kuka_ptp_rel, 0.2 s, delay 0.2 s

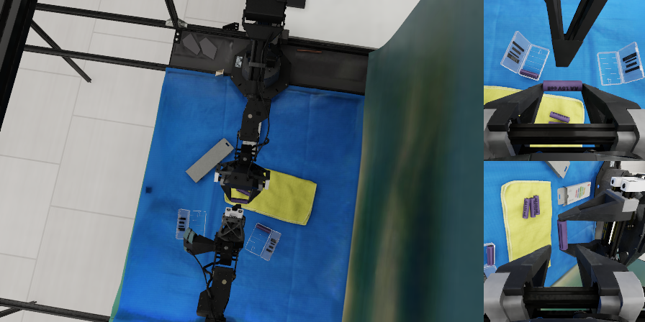R joints 1 -12 35 0 17 -90, -2 -38 208, 0 76 -65, -2 65 76, 30. L joints 1 -4 29 -4 18 2, 1 5 182, 0 -73 -68, -100 -1 1, 48. Camera 25 -94 1302, -3 18 -98, 99 16 0

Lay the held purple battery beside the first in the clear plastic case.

R: PTP_REL {A1 0.10, A2 0.22, A3 -0.05, A4 -0.38, A5 -0.17, A6 0.42}
R: GRIP(30.5)
L: PTP_REL {A1 -0.04, A2 -0.04, A3 0.05, A4 0.24, A5 0.06, A6 -0.21}
L: GRIP(41.9)
